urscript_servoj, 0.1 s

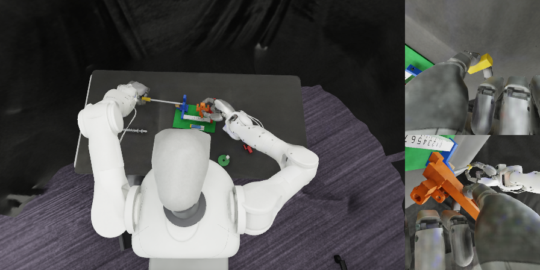R joints 57 -51 7 92 -65 -19 4, 473 -68 123, 10 86 -50, -99 13 3, 13, tips -36 -88 193, -34 -107 192, -17 -77 100, 3 -78 93, 23 -84 83. L joints 116 -10 -92 72 -35 -18 10, 557 232 64, 0 3 -100, 100 -9 0, 15, tips -41 83 194, -41 106 195, -20 75 101, 1 77 96, 18 80 85. Camera -9 -42 1240, 30 -2 -95, -2 -100 1
servoj([0.9894, -0.8825, 0.1168, 1.6019, -1.1306, -0.3361, 0.0720]) # right
rq_move(219) # right
set_thumb([-0.036, -0.088, 0.193]) # right
set_index([-0.034, -0.107, 0.192]) # right
set_middle([-0.017, -0.077, 0.100]) # right
set_ring([0.003, -0.078, 0.093]) # right
set_little([0.023, -0.084, 0.083]) # right
servoj([2.0195, -0.1662, -1.5979, 1.2515, -0.6054, -0.3209, 0.1671]) # left
rq_move(216) # left
set_thumb([-0.041, 0.083, 0.194]) # left
set_index([-0.041, 0.106, 0.195]) # left
set_middle([-0.020, 0.075, 0.101]) # left
set_ring([0.001, 0.077, 0.096]) # left
set_little([0.018, 0.080, 0.085]) # left

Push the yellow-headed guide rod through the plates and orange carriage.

rq_move(255) # right
set_thumb([-0.036, -0.087, 0.193]) # right
servoj([2.0210, -0.1809, -1.5786, 1.2554, -0.6313, -0.3168, 0.1522]) # left
rq_move(255) # left
set_thumb([-0.042, 0.083, 0.194]) # left
